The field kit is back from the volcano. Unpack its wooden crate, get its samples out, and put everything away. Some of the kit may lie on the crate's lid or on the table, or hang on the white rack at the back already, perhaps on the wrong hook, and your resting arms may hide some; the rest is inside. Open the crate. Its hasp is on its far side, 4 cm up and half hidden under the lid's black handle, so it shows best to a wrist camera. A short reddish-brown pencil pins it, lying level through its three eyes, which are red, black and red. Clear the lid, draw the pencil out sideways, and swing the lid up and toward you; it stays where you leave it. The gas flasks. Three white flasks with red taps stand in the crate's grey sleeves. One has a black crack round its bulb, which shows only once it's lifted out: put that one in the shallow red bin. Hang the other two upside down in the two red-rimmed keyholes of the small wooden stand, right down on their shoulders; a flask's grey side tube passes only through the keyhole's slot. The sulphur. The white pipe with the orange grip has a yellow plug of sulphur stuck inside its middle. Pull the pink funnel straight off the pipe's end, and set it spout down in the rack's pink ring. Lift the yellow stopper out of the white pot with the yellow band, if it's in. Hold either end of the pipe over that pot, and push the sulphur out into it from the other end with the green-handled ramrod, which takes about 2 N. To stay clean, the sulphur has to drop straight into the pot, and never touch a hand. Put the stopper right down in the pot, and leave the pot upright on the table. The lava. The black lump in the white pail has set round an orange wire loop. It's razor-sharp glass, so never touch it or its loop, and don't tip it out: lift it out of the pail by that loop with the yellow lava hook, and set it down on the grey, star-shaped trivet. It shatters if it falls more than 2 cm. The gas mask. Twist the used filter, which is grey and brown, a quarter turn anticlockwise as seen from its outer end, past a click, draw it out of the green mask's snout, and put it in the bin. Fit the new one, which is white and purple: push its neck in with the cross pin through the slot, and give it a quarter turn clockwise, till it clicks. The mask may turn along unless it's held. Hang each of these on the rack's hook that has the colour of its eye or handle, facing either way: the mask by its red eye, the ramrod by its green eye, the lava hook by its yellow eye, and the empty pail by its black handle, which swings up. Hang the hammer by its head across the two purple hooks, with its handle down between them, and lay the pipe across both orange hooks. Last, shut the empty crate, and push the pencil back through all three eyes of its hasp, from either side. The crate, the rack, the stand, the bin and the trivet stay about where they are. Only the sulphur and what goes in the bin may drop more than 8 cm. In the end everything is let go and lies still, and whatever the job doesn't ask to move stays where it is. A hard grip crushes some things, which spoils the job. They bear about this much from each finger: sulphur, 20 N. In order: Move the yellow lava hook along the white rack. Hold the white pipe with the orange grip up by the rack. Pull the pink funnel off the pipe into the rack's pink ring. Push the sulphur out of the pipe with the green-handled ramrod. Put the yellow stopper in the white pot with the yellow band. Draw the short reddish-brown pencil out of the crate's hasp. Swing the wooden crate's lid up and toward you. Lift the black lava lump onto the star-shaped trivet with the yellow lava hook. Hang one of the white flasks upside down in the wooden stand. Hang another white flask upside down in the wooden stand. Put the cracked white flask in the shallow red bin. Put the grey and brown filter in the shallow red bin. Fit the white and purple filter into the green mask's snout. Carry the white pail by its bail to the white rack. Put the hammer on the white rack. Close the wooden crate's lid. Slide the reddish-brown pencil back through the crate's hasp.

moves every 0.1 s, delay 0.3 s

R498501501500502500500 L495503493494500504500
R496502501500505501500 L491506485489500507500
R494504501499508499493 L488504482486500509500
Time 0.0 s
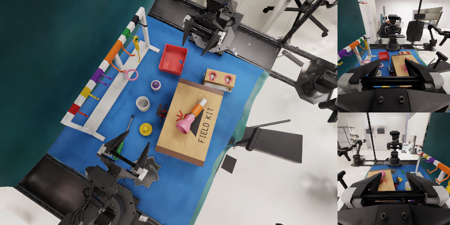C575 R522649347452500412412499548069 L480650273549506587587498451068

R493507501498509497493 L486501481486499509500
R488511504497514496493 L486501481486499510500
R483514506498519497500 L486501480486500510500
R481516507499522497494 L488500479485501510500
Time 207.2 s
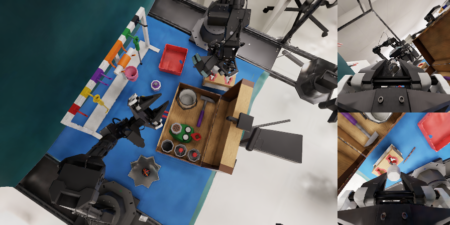C575 R554690351504599511449493586036 L500661308578458546562564454035

R500503499
R500504499
R500504500
R501503501
R500503500
R500503499
R500504500498500500490
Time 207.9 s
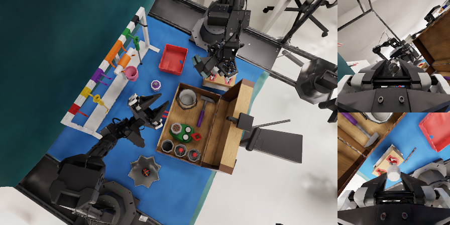C575 R554691351504599510449493586036 L500661308578458546562564454035

R501505501496500500490
R501506503495500500490
R500505505493500500490
R501506504493500500490
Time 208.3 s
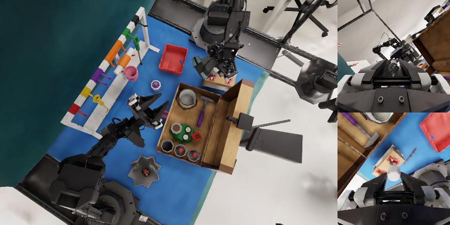C575 R554692351504599510449493586036 L500661308578458546562564454035

R500506504493501501490
R500511503496500501490
R500513501
R501514501
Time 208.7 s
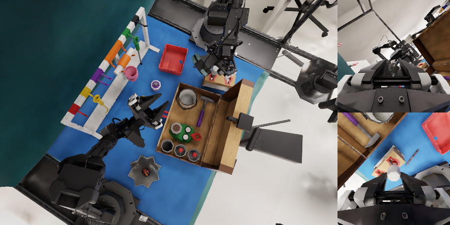C575 R554694352504600504449499586036 L500661308578458546562564454035

R501513501
R500512501
R500508501
R501508501
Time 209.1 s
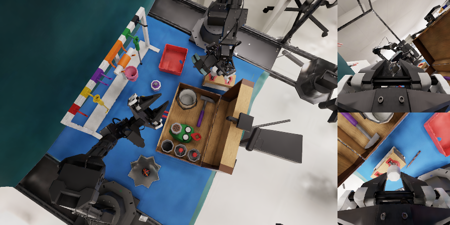C575 R554697352503600500449502586036 L500661308578458546562564454035

R501509501
R501509501
R501509501
R501506501
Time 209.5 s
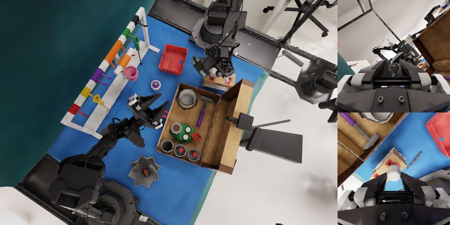C575 R554700352503600500449502586036 L500661308578458546562564454035

R501504502
R501503502
R501502502
hold
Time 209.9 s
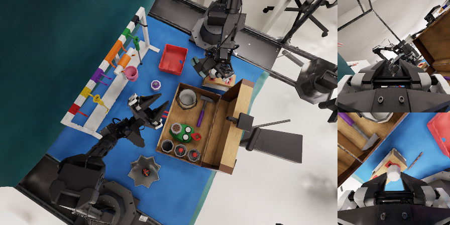C575 R554703352503600500449502586036 L500661308578458546562564454035

hold
hold
hold
R500500500500500500515
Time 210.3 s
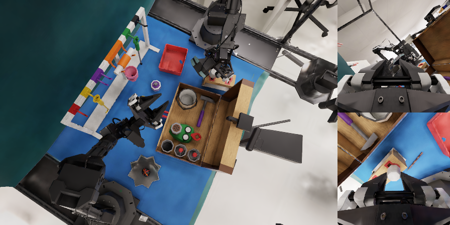C575 R554703352503600500449502586036 L500661308578458546562564454035

R500500500500500500515
R500500500500500500511
hold
hold
hold
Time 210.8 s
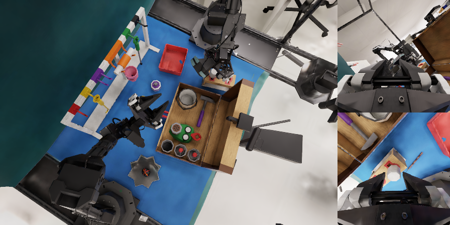C575 R554703353503600500449502586049 L500661308578458546562564454035

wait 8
R500488500 L506501501495496504500
R500475500 L513501502489492509500
R499465498 L516500499486491511500
R499461496 L515501498484491511500
R487456503494500507500 L509504498484490510500
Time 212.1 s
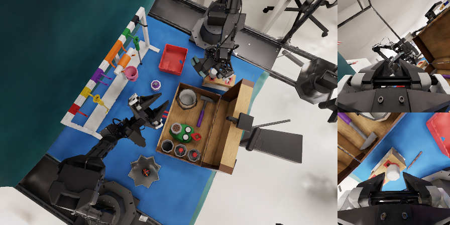C575 R554702353503600501449501586050 L501663310578463551561565454035

R475451510491500514500 L506507498483489509500
R468448515489500518500 L504509496482489508500
R466447515488500519500 L502510494481490507500
R466447516488501519500 L500512492481490507500
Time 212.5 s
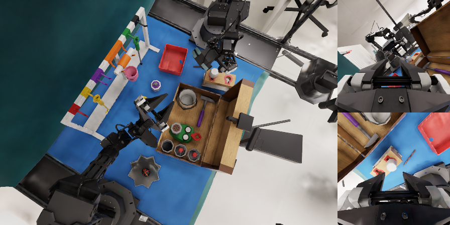C575 R552689355499600499448500585050 L505664310575485565557564449035

R465446517488501520500 L499513492481490506500
R465447517488501520500 L499515490480491506500
R464447517488501520500 L500515487480491505500
R475463511492501513500 L500515485480491505500
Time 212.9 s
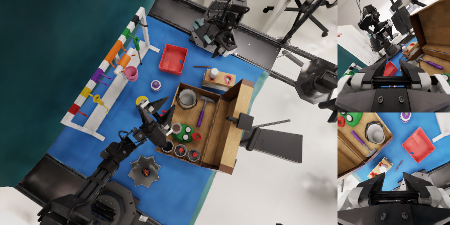C575 R542674360480597487447500585050 L506668308567505574558559443035

R487481505496502506500 L500515483480492505500
R494492500499502502500 L501514481480493505500
R496494498 L501512480480493504500
R496495498 L504509478480494504500
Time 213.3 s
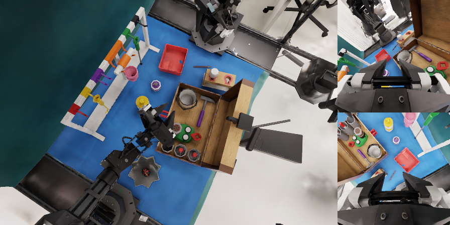C575 R532658366460588474446500584050 L505675303556532577561547436035

R496495498 L506507477480494504500
R497497498 L507506474480495504500
R498498499 L507505472481496504500
L508503469480496505500
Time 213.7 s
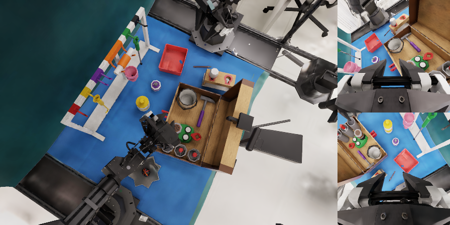C575 R531657367459587474447500585050 L505682295546555570564534431035

L510501467480497505500
L510499465480498506500
L511496463480499505500
L510494461480500506500
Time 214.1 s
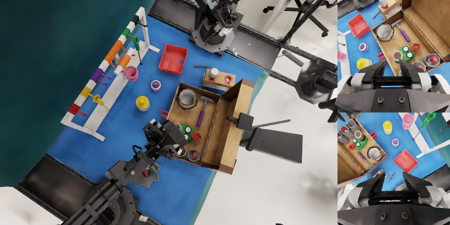C575 R530656366458587474448500585050 L506686284537575555566520428035

L511492459480500506500
L513501470485500505500
L514513482490501504500
L510511494495501502500
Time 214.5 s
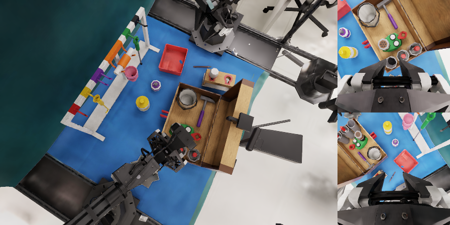C575 R530656366458587474448500585050 L509687270530589534567506426035

L506504499
L504498502
L504498503
L504498503
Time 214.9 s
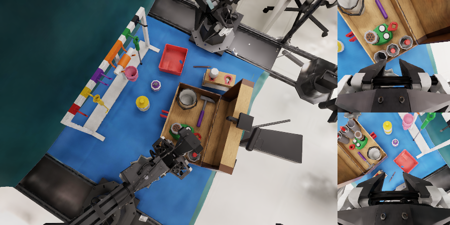C575 R530656366458587474448500585050 L511690263526594522566500425035

L504498503
L503498502
L502499501
hold
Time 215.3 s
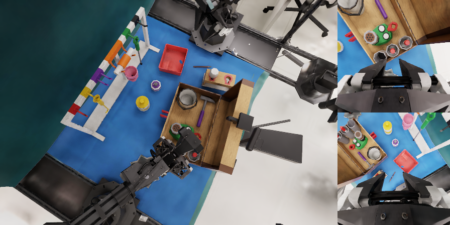C575 R530656366458587474448500585050 L512690263526594522566499425035

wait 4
L503511503
L506520505
L506524506
L503518503
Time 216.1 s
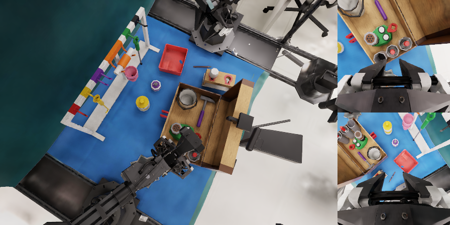C575 R530656366458587474448500585050 L513690264526594522566499425035

L501517502
L500516501
L500516501
L499515501
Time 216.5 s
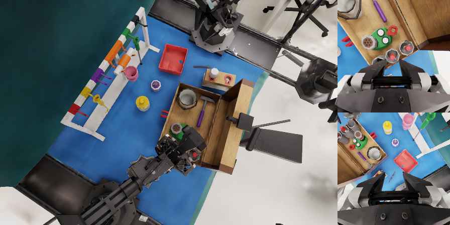C575 R530656366458587474448500585050 L515695266527594523566500425035

L498513500
L498512500
L497512500
L498512500
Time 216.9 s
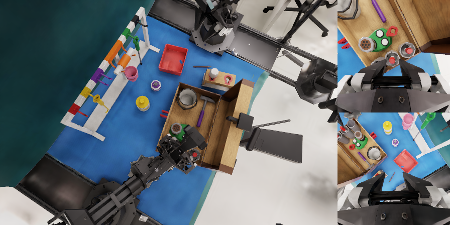C575 R530656366458587474448500585050 L517699267527594523566500425035

L497510499
L496507499
L495505499
L496505498
